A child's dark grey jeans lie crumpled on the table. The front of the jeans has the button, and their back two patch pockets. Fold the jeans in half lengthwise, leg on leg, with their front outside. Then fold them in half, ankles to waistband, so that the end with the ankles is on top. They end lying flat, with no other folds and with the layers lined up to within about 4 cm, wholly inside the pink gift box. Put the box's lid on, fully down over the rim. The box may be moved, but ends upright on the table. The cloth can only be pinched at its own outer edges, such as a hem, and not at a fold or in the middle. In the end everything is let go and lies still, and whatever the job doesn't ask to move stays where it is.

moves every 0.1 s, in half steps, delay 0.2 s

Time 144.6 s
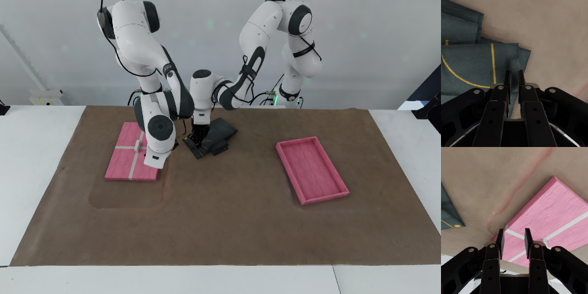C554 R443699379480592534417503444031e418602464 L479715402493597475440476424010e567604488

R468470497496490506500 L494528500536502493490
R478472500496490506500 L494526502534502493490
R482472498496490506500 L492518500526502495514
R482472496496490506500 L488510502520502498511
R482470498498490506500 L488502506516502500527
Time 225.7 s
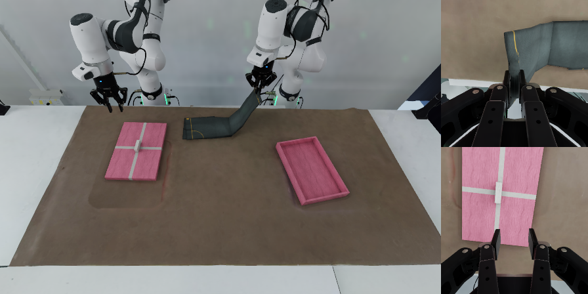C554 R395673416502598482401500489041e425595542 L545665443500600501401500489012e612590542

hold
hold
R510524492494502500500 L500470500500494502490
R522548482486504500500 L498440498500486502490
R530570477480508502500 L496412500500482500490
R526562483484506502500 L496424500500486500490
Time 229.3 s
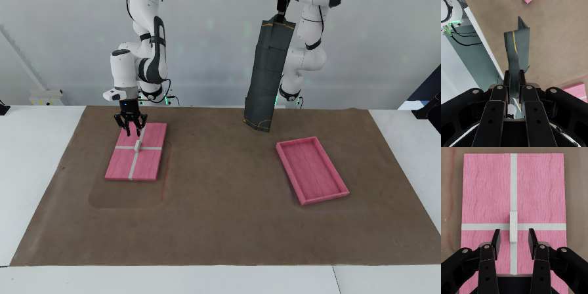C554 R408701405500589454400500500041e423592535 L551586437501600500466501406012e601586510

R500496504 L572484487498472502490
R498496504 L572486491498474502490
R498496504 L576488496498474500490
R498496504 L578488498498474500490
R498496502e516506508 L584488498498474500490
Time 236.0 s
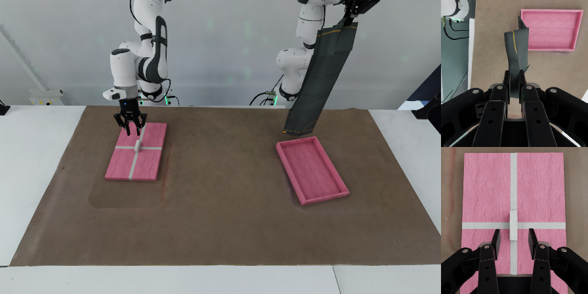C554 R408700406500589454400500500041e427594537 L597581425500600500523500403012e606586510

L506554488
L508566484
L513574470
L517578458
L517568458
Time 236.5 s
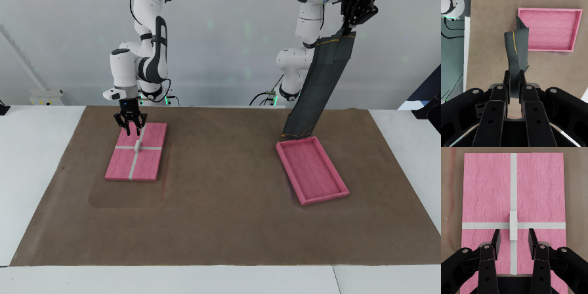C554 R408700406500589454400500500041e427594537 L598588421500600499524499403012e606586513

L519566450502506500490
L521562444502508500490
L521554444500508498490
L521556434500508498490
L521558426502508498490
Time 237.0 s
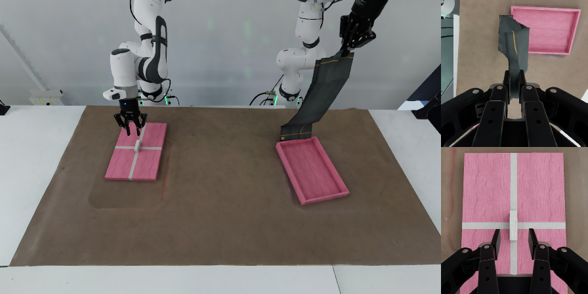C554 R408700406500589454400500500041e427594537 L600600412499600499526500403012e606585514

L523554430502508498490
L526558424502508498490
L528558421502510496490
L525554426502510496490
L526554424502510496490
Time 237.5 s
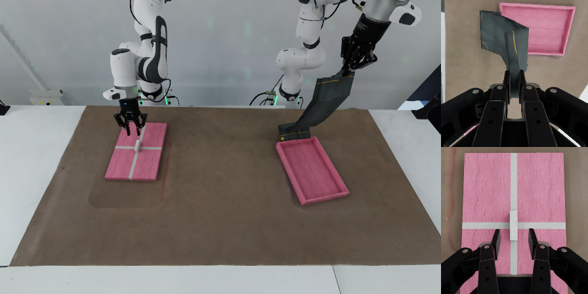C554 R408700406500589454400500500041e427594537 L602610401498600499526499404012e607586509

L528556423502510494490
L529552427502510494490
L532554425502510494490
L534556421502510492490
L534550425500510492490
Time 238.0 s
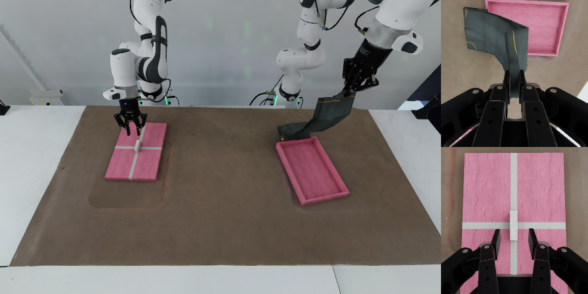C554 R408700406500589454400500500041e427594537 L604621388497600499526500403012e608587501

L534552419500510492490
L536552415500510490490
L536546421502510490490
L536548415502510490490
L538550411502510490490
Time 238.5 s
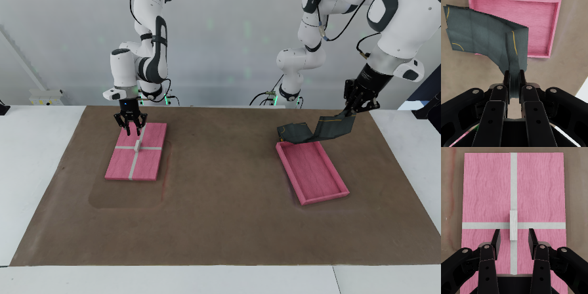C554 R408700406500589454400500500041e427594537 L607632377496600499526500404012e610589493

L536546415500510490490
L538550411500510490490
L538552409500510490490
L536546415500510490490
L536550413502512490490
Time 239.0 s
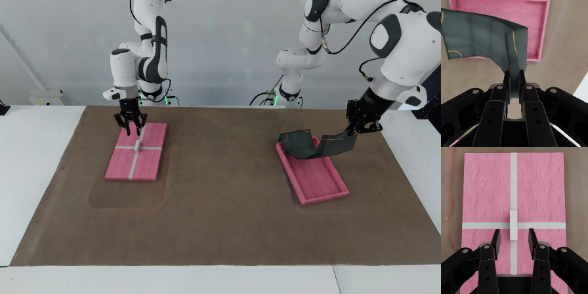C554 R408700406500589454400500500041e427594537 L610641365496600499527501404012e611593482

L536552411502512490490
L536550415500512490490
L536554411500510490490
L536558409500510490490
L534554415500510490490
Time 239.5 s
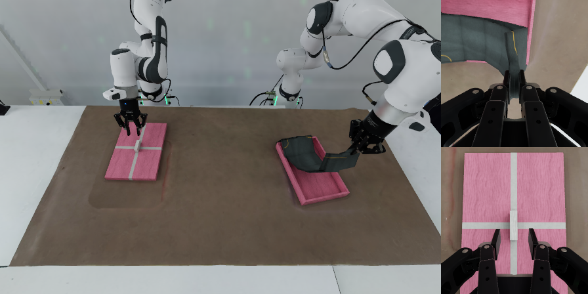C554 R408700406500589454400500500041e427594537 L613651352496600500527501404012e613599471

L523542462500512490490
L510528512500512490490
L503514548500512488490
L496506580500510488490
L494502604502510488490
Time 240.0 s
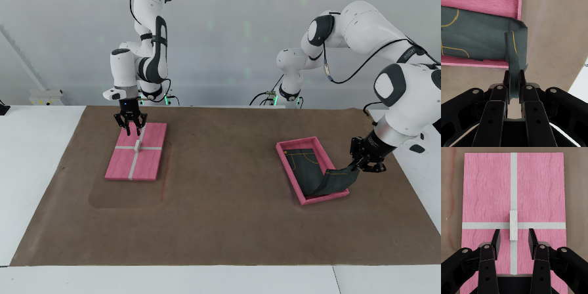C554 R408700406500589454400500500041e427594537 L614660344495600500527501404012e614604464

L492506618502510490490
L496506594502508490490
L494520592500508492490
L490534590500508494490
L486546594500508494490
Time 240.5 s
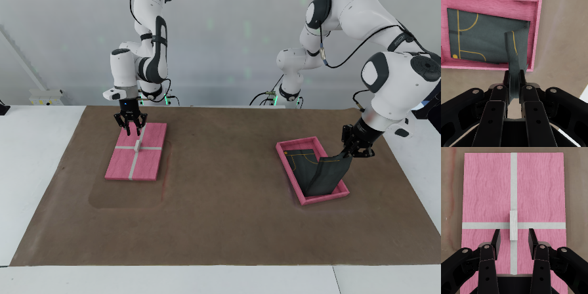C554 R408700406500589454400500500041e427594537 L612660358498600500526500403012e612595478

L486536576500508496490
L484540576500508496490
L482544576500508498490
L478556580500508498490
L481544564500506498490
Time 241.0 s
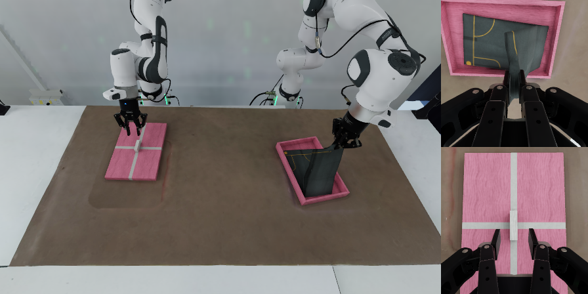C554 R408700406500589454400500500041e427594537 L611666371499600500525500403012e610589491

L481546564500506498490
L479548564500506498490
L477556570498506498490
L479544556498506498490
L479548558498506498490
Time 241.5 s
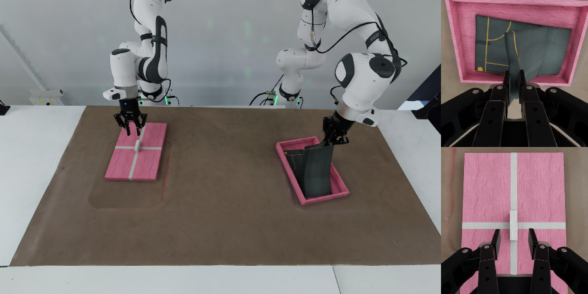C554 R408700406500589454400500500041e427594537 L609676382499600501525501403012e609587500

L479552558498506498490
L477560562498506498490
L479546548500506496490
L479550548500508496490
L477554546498508496490
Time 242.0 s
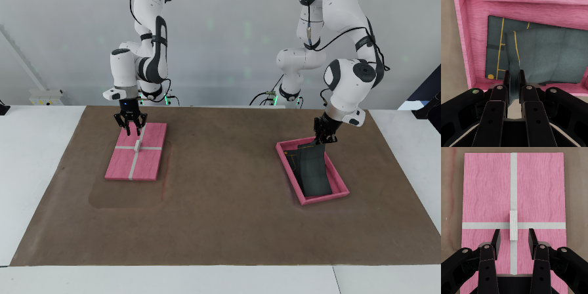C554 R408700406500589454400500500041e427594537 L607688392499600500525501403012e608586506

L477566548498508498490
L479550538498506498490
L481552540498506498490
L479556538498506498490
L479558538498508498490
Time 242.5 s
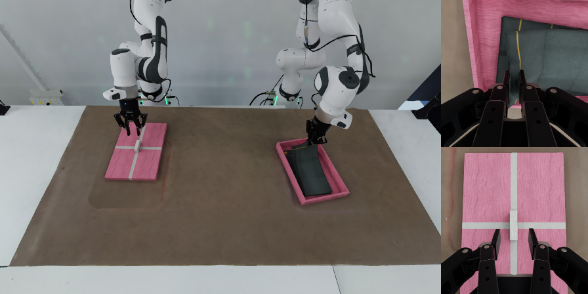C554 R408700406500589454400500500041e427594537 L605699399499600501525501403012e607586509

L477558534498508498490
L479554528500508498490
L480554520500508498490
L480556512500508498490
L482540504500508498490
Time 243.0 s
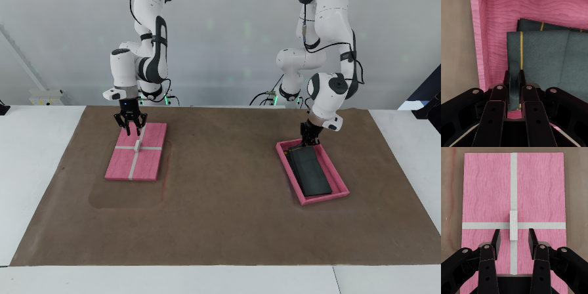C554 R408700406500589454400500500041e427594537 L604711406499600500526500403012e607586509

L482526496502508498490
L482514490502508498514
L482506488502508498512
L482504486500508498512
L482504488502510498500
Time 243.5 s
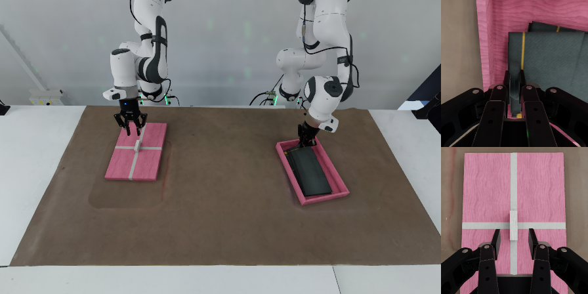C554 R408700406500589454400500500041e427594537 L604718409499600500526500403016e607586508

L484504488502508498500
L490502488502506498500
L498500488
L504500492
L506500498
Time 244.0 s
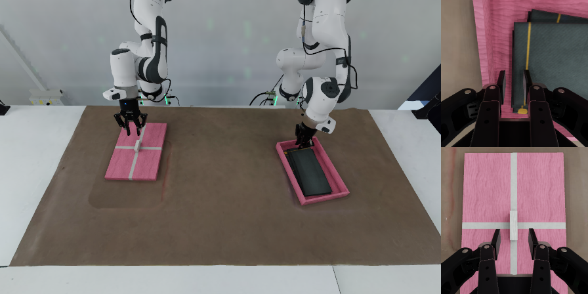C554 R408700406500589454400500500041e427594537 L601718408499600500524500403024e607586507

L508498502
L508498504
L508450504
L506404504
L516386496498510500500
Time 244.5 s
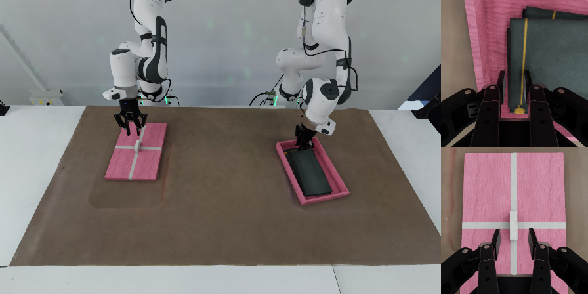C554 R408700406500589454400500500041e427594537 L601718407500600500523500403024e607586505

L526384493496518500500
L534416495496532500500
L536450495496542500500
L536478493498550500500
L536492489500552502500
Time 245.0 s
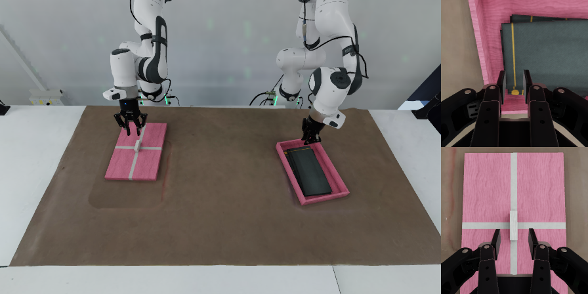C554 R408700406500589454400500500041e427594537 L603704404500600501516501401024e607586511

L536498487500554502500
L536502481500554502500
L537506475500556500500
L535508473500556500500
L535508469500556500500
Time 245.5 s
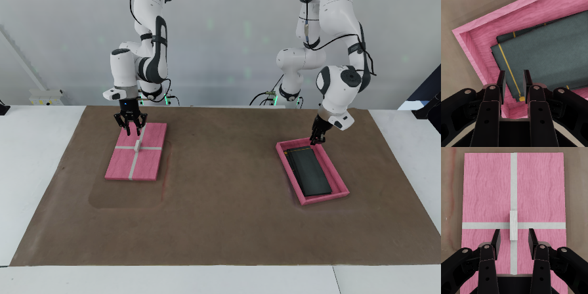C554 R408700406500589454400500500041e427594537 L611701402500600500481500402024e608586511

L535510469500554500500
L535508467500554502500
L535508467500554502500
L535508467498556502500
L535508467498556500500
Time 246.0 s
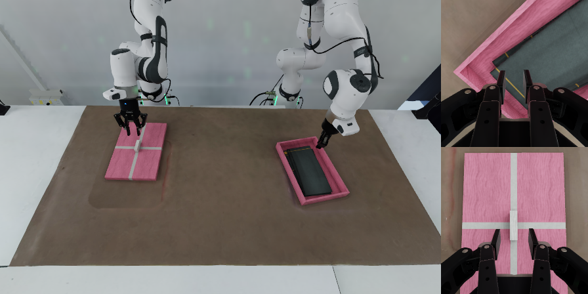C554 R408700406500589454400500500041e427594537 L618702398500600501450501414024e610586506

L533508467498556500500
L533506465498554500500
L535506465498554500500
L537508465498556500500
L535508467498552500500
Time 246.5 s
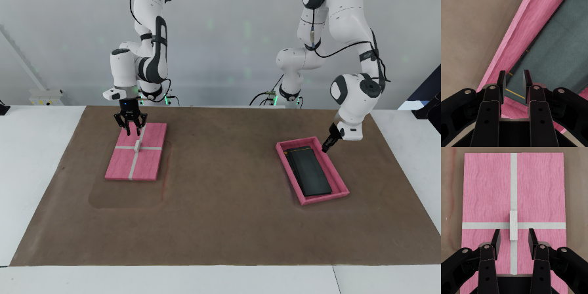C554 R408700406500589454400500500041e427594537 L624703393500600501424501435024e611587500

L531508471498546500500
L527506473498540500500
L518504478498528502500
L516502482496524502505
L516502484496522502505
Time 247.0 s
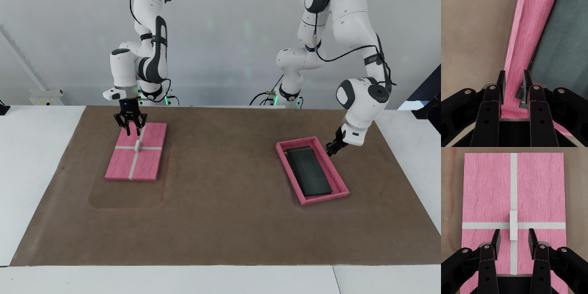C554 R408700406500589454400500500041e427594537 L630704389500600502409501460024e612588496

L518502484496524502505
L518502482496524502500
L516502482498522502500
L512502484498516502500
L508502488498510502500
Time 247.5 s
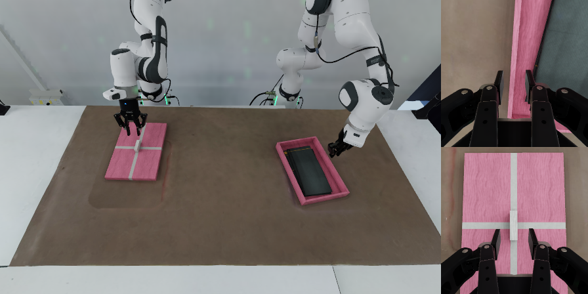C554 R408700406500589454400500500041e427594537 L632704387501600501404501472029e613588494

L506502492498506502500
L504502494
L504500496
L504500496
L504500496
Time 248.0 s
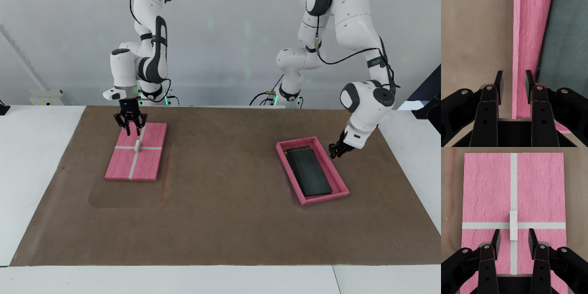C554 R408700406500589454400500500041e427594537 L633704386501600502403501477029e613589492

L502500496
L498500496
L496502496
L494502498
L494502498
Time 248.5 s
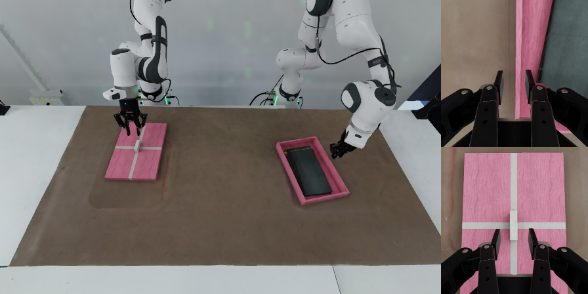C554 R408700406500589454400500500041e427594537 L634704385501600501402501478029e613589492

L494502500
L494500500
L496500500
hold
hold
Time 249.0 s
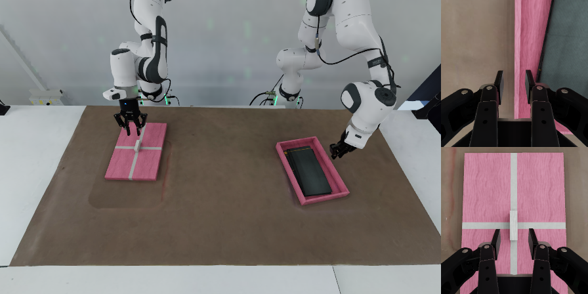C554 R408700406500589454400500500041e427594537 L634704385500600501402500478029e613589492

hold
R500524496 L498520500
R500546494 L498542500
R500546496 L498540502
R504556492 L496546504
R504556490 L496542506
